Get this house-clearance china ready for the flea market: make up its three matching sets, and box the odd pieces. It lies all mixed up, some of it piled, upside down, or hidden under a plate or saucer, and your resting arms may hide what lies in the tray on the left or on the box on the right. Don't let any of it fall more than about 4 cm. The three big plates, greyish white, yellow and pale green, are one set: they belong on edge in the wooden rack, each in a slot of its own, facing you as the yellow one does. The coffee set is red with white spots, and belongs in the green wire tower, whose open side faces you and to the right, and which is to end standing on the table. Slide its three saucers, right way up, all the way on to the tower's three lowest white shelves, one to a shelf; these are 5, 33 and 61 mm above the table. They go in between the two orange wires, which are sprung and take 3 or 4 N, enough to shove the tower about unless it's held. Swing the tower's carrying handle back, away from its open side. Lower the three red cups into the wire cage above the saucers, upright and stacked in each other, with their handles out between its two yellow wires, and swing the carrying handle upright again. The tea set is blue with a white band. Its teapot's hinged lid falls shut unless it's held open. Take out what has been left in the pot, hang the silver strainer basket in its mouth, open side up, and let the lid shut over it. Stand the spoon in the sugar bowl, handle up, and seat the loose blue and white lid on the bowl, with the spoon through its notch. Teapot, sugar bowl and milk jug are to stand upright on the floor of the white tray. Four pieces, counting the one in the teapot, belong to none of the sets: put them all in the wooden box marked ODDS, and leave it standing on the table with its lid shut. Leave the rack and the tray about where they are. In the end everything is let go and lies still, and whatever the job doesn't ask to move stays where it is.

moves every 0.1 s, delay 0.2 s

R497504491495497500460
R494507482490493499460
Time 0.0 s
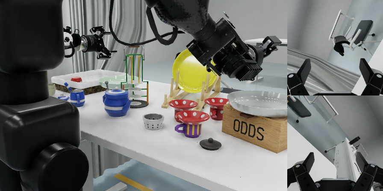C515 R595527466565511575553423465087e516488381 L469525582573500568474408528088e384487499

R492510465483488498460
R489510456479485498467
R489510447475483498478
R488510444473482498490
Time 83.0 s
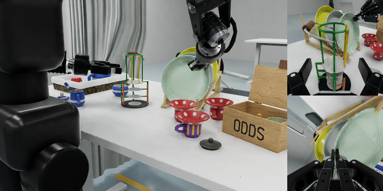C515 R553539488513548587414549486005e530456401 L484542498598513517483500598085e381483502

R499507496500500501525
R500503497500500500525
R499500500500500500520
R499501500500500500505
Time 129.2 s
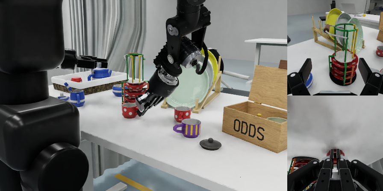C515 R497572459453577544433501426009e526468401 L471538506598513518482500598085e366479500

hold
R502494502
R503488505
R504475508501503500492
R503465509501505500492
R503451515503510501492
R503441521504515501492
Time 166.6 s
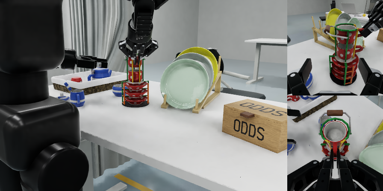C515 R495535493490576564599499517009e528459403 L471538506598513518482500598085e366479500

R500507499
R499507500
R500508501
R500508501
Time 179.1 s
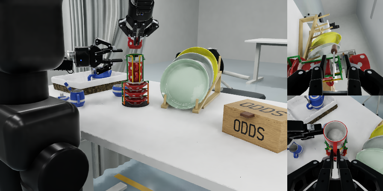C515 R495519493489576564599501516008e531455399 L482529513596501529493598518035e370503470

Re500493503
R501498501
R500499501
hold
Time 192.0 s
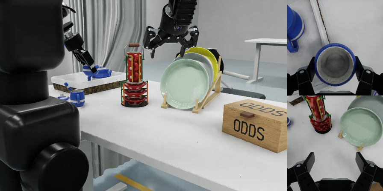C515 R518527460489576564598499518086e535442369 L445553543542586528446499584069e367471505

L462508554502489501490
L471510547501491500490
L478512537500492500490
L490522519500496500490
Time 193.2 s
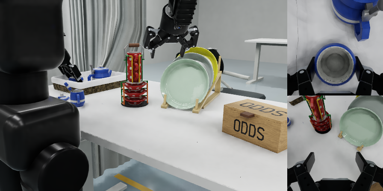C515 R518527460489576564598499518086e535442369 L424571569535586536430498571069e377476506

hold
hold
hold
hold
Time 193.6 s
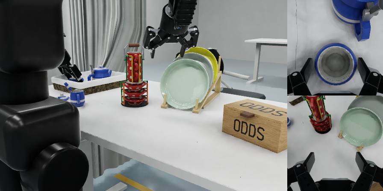C515 R518527460489576564598499518086e535442369 L424572569535586536430498571082e377476505

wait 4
L496489495
L492479491
L485470489
L481468488
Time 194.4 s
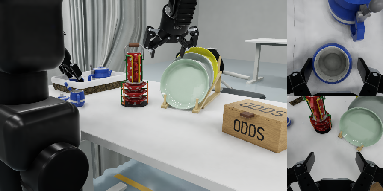C515 R518527460489576564598499518086e535442369 L425569567536586536430499572082e374475505

L487476477503502497500
L492485466505504494500
L495494448505507492461
L496494441506508490461
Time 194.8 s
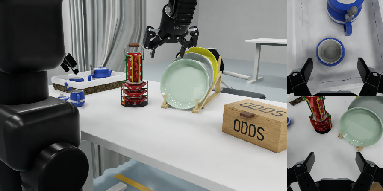C515 R518527460489576564598499518086e535442369 L422558560540583538432499573082e359466503

L497497434506508489472
L497498433507508489491
L497500431506508489500
L498500432506508489500
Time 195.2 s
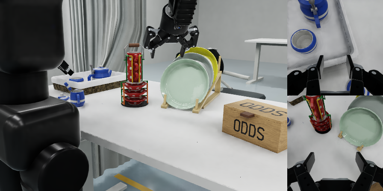C515 R518527460489576564598499518086e535442369 L424554538558570542441501581044e346461496

L499502432506508489500
L501503432505508488500
L501503439504507490500
L501503447504505491500
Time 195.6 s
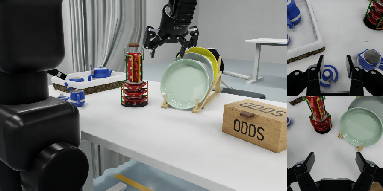C515 R518527460489576564598499518086e535442369 L425553515572556541451499587044e341462490

L500503463503503493500
L499504473501502496500
L499502488e494507484
L499501496e495503489
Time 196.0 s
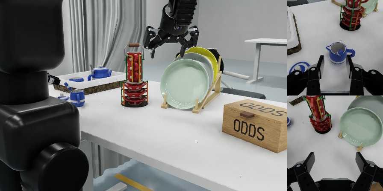C515 R518527460489576564598499518086e535442369 L426553493583541537460499592044e339470482

L497502499
L498501499
hold
hold
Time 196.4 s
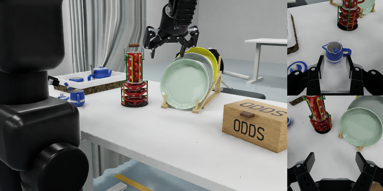C515 R518527460489576564598499518086e535442369 L426553491584540537460499592044e337471478

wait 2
L506503503
L511506505
L516507506
L516507507e505515493
L516506507e504514492
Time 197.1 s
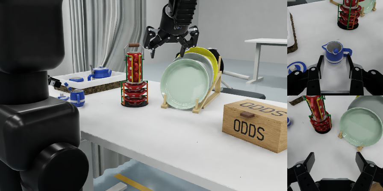C515 R518527460489576564598499518086e535442369 L428555492583541537460500592044e338473478

L513507505
L508504502500500499460
L504500502501500499460
L501500501500500500469
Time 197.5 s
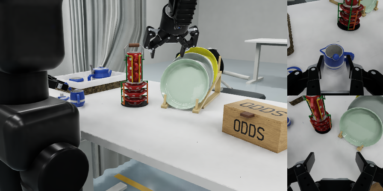C515 R518527460489576564598499518086e535442369 L433558494583541537460500592044e340478477

L501500502500499500489
L501500501500499500490
L501500501500500500490
L500500501500500500490
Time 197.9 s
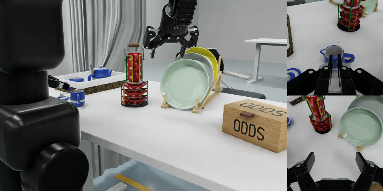C515 R518527460489576564598499518086e535442369 L434558494584541537460500592011e340478476

hold
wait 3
L498494499
L497489499
L494478496
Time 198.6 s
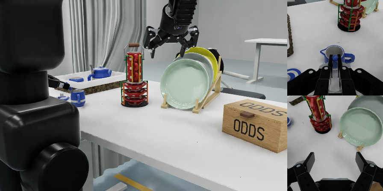C515 R518527460489576564598499518086e535442369 L434558494584540537460500592011e340479476

L491470496
L489468498501500500490
L488471501502499500490e487474496
L491483517507494499490e490493486
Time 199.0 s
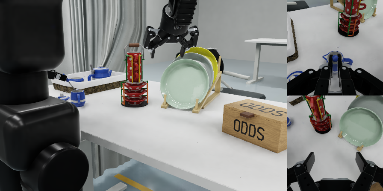C515 R518527460489576564598499518086e535442369 L432548494584540538459499591011e337472478

L492495528510490498490
L492501546515485496490
L493501558518483496490
L494501565514481499490e511535476
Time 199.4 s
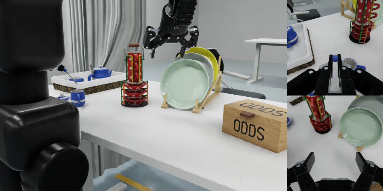C515 R518527460489576564598499518086e535442369 L428542504580533550450488586011e335470474

L495500567509480501490e513532481
L492502565499479505490
L494502565493480508490
L500494558492485508490e516513513
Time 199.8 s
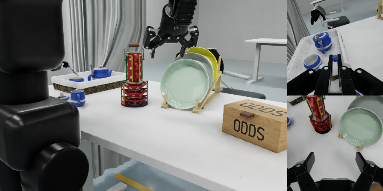C515 R518527460489576564598499518086e535442369 L424543531562524575430474566011e339481468

L501494552492487507490e519516510
L502506532494491504490
L504515519497495502490
L502525507497498501490
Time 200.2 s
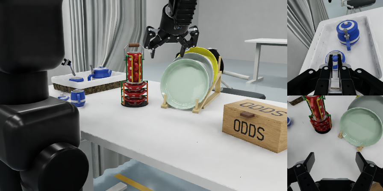C515 R518527460489576564598499518086e535442369 L421544554540540583420471552011e345486472

L503526502e516519489
L503521499e513518485
L502517497
L502509497500500499514
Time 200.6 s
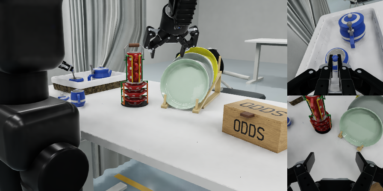C515 R518527460489576564598499518086e535442369 L421553558537542583419470551011e350492473

L502502499500500499514
L502500499500500499512
hold
L502500499
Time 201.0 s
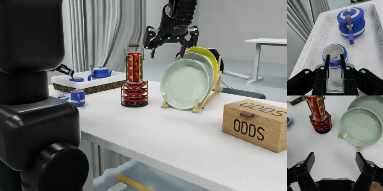C515 R518527460489576564598499518086e535442369 L421556557536542583419471550022e352494471

hold
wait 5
L495494488
L489488477
L487492468495505503521
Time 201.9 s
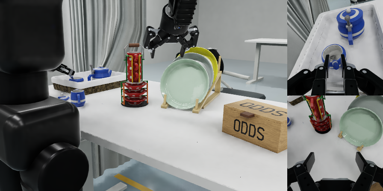C515 R518527460489576564598499518086e535442369 L421555556537542583418472550024e352494470

L487497466491509505521e475482485
L491504465486516509514e475474498
L493513461481520511500
L494513463480523512500
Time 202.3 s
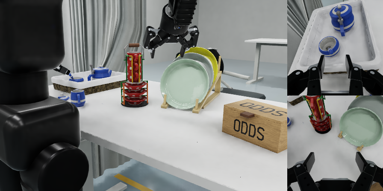C515 R518527460489576564598499518086e535442369 L418552546541548578422473557042e344489465

L494511465480524512500
L494510467482523512500
L494509471483521511500
L496507480487516508500
